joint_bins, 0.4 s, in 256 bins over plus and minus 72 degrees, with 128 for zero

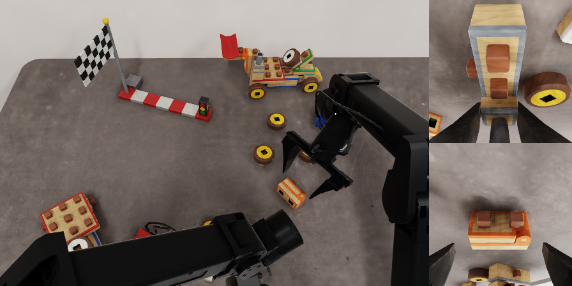R joints 3 130 108 -84 -25 54, 372 -215 53, -30 40 -87, -82 -58 1, 81. L joints -66 118 85 -41 -28 121, 256 -64 50, 50 -3 -87, 4 100 -1, 31. Camera 19 -5 714, 58 -3 -81, -4 -100 0

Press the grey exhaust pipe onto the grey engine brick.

128 128 128 128 128 128 237 128 129 129 127 129 128 55
